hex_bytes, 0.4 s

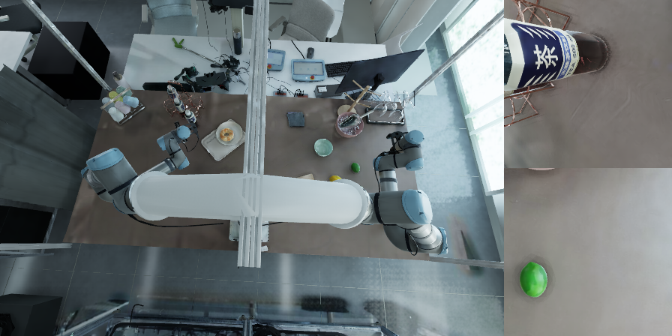R 865 1328 502, 14 99 1, 98 -14 13, 88. L -493 1447 735, -35 83 43, 36 54 -76, 88. Camera 1583, 1 95 31, 100 -1 0

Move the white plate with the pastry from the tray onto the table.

800800800800800800000C80B106928B89A799E000
